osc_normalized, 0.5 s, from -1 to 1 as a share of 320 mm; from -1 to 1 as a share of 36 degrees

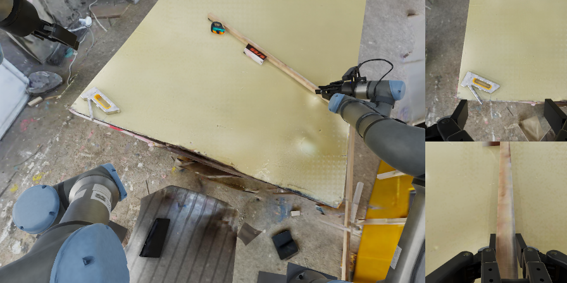R 841 -357 123, 30 68 -67, 90 -44 -4, 25. L 376 458 539, 45 -3 -89, -2 -100 2, 88. Camera -4 -11 1025, 43 5 -90, 28 -96 8

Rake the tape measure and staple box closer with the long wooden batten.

[-0.247, 0.065, 0.014, 0.003, 0.010, 0.141, 1.00, 0.000, 0.000, 0.000, 0.000, 0.000, 0.000, -1.00]
